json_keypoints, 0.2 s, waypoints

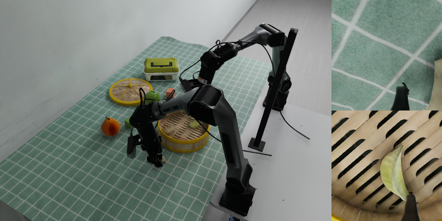R 270 27 103, 14 13 -98, 72 -69 1, 42. L 304 279 21, -22 -15 -96, 51 -86 1, 60. Camera -41 859 840, 36 -67 -65, -88 -48 1
{"right": {"points": [253.7, 11.9, 220.4, 247.9, 48.7, 102.3, 292.3, 6.1, 102.9]}, "left": {"points": [330.9, 297.0, 137.1, 324.7, 245.2, 22.0, 284.0, 313.5, 20.9]}}

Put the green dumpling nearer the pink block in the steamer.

{"right": {"points": [276.8, -30.8, 219.9, 285.0, 6.2, 101.2, 315.2, -53.9, 103.6]}, "left": {"points": [334.3, 293.2, 132.5, 325.1, 244.3, 17.3, 287.5, 307.5, 16.9]}}
